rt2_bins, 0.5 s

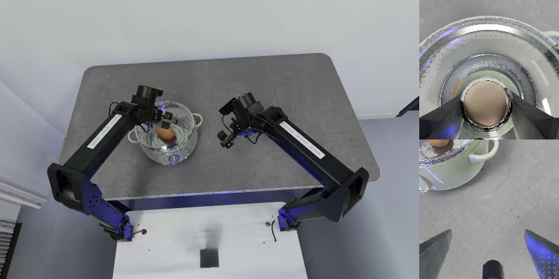R 294 -105 216, 38 35 -85, 67 -74 -1, 74. L 386 145 185, 48 -20 -86, -38 -92 0, 44. Camera -125 -25 929, 48 -1 -88, -6 -100 -2

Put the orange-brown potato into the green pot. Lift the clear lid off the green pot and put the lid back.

0 128 128 128 128 128 128 37 127 128 126 127 124 128 255
